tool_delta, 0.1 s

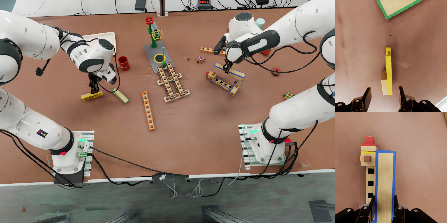R 350 922 661, 9 100 -5, 58 -1 82, 32. L -450 950 549, -47 87 -16, 32 0 -95, 50. Camera 1030, -1 92 39, 100 1 0

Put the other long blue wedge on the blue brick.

R498495490501500501469 L500500500500500500499
